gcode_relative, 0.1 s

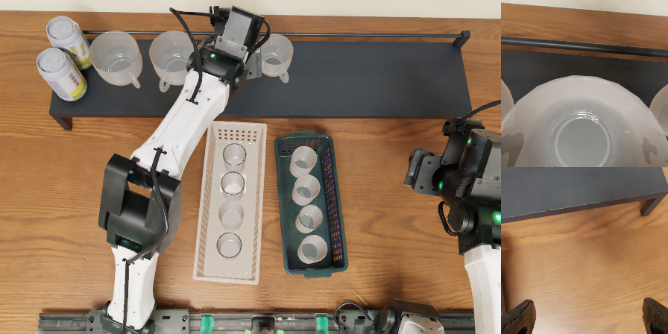R 294 -295 219, 62 -10 -78, -15 -99 0, 70. L 537 80 165, 65 5 -76, 8 -100 0, 78. Camera 45 52 928, 31 -2 -95, 0 -100 3

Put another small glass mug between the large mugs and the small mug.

T1 G91 G1 X0.0 Y0.0 Z0.0 A0.0 B0.0 C0.0 S69.6
T2 G91 G1 X2.8 Y0.1 Z-3.3 A0.0 B0.0 C0.0 S62.1
